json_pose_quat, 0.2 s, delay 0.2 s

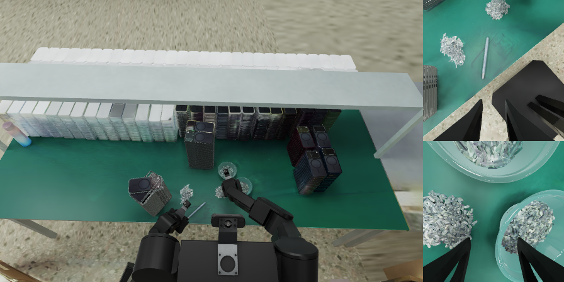R 458 -79 45, 24 -19 -95, 26 -93 25, 56. L 245 173 192, 40 -31 -86, -63 -78 -1, 27. Camera -108 48 1356, 57 0 -82, 2 -100 1
{"right": {"position": [0.458, -0.079, 0.045], "rotation": [0.113, 0.978, 0.144, 0.104], "gripper": 0.056}, "left": {"position": [0.245, 0.173, 0.192], "rotation": [0.084, 0.910, -0.322, 0.247], "gripper": 0.027}}

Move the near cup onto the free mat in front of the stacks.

{"right": {"position": [0.461, -0.079, 0.047], "rotation": [0.110, 0.978, 0.140, 0.105], "gripper": 0.058}, "left": {"position": [0.246, 0.173, 0.192], "gripper": 0.028}}
